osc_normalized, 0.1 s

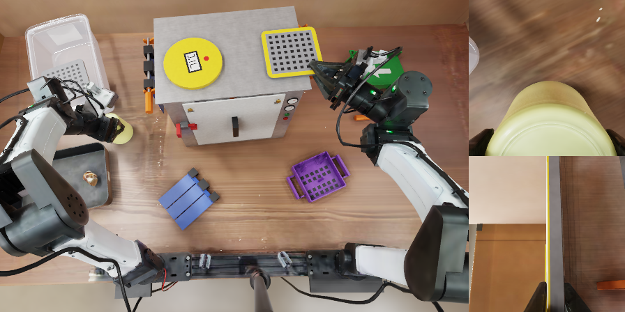R 416 -146 282, 64 77 -1, 0 -1 -100, 7. L 390 383 69, 38 -18 -91, -42 -91 1, 62. Camera 64 30 783, 30 0 -96, -2 -100 -1

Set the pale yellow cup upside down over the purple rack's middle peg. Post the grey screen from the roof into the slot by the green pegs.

[0.000, 0.005, 0.000, 0.000, 0.001, 0.011, 1.00, -0.015, -0.006, 0.081, 0.001, 0.012, 0.000, 0.57]
